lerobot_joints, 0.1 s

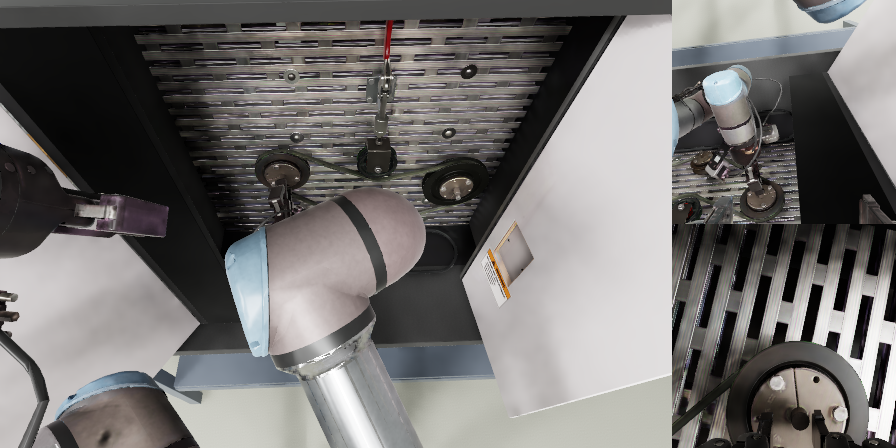R joints 123 -29 104 -255 -113 79, 587 198 317, 98 17 0, -4 21 98, 30. L joints 49 -147 114 -79 -72 -36, 260 279 643, 48 0 -88, 2 100 1, 88. Camera 66 45 939, 57 4 -82, 6 -100 0
{"right_j1.pos": 122.9, "right_j2.pos": -28.6, "right_j3.pos": 103.6, "right_j4.pos": -254.8, "right_j5.pos": -112.6, "right_j6.pos": 78.6, "right_grip.pos": 34, "left_j1.pos": 48.9, "left_j2.pos": -147.4, "left_j3.pos": 113.8, "left_j4.pos": -78.5, "left_j5.pos": -72.0, "left_j6.pos": -35.6, "left_grip.pos": 100}

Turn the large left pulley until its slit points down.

{"right_j1.pos": 122.5, "right_j2.pos": -28.5, "right_j3.pos": 101.8, "right_j4.pos": -253.4, "right_j5.pos": -112.1, "right_j6.pos": 78.5, "right_grip.pos": 35, "left_j1.pos": 48.9, "left_j2.pos": -147.4, "left_j3.pos": 113.8, "left_j4.pos": -78.5, "left_j5.pos": -72.0, "left_j6.pos": -35.6, "left_grip.pos": 100}
